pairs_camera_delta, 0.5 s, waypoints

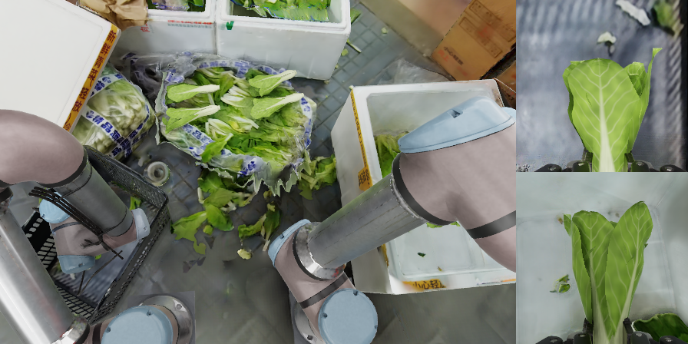R 521 41 1048, -5 47 88, -100 -4 -3, 27. L -499 180 1167, -4 31 95, -88 -45 11, 28. Camera 1272, 5 -31 -95

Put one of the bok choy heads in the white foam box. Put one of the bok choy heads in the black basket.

R: position x=+8 y=+116 z=+132 rotation rx=-0.5 ry=-2.2 rz=-5.9 grip=-1 | L: position x=+0 y=+0 z=+0 rotation rx=+0.1 ry=-0.1 rz=+0.0 grip=-1
